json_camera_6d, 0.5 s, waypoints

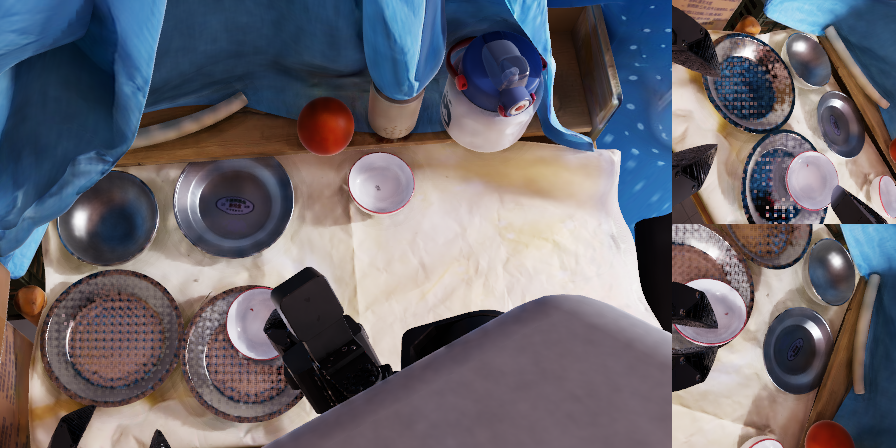R -55 99 828, -38 -27 89, 83 -53 19, 16. L -228 214 778, -1 -47 88, 87 43 24, 67. Camera 887, 0 -34 -94
{"right": {"position": [-0.055, 0.099, 0.828], "rotation": [-0.415, -0.805, -0.423, 0.828, -0.527, 0.190], "gripper": 0.016}, "left": {"position": [-0.228, 0.214, 0.778], "rotation": [0.491, -0.773, -0.401, 0.871, 0.430, 0.237], "gripper": 0.067}}

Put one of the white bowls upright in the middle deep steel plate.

{"right": {"position": [-0.054, 0.096, 0.857], "rotation": [-0.437, -0.769, -0.466, 0.830, -0.545, 0.121], "gripper": 0.026}, "left": {"position": [-0.228, 0.214, 0.778], "rotation": [0.492, -0.773, -0.401, 0.871, 0.431, 0.237], "gripper": 0.066}}
